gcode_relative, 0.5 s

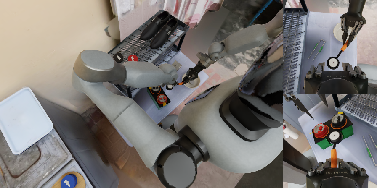R 240 -246 144, 3 65 -76, 83 -44 -34, 17. L 282 -144 236, 7 -41 -91, -99 -16 0, 50. Camera 88 256 1091, 27 -21 -94, -62 -79 0

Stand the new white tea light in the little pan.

T1 G91 G1 X24.0 Y-16.7 Z-74.7 A0.8 B0.0 C17.4 S0.0
T2 G91 G1 X0.0 Y0.0 Z-0.2 A0.0 B0.0 C0.0 S50.6
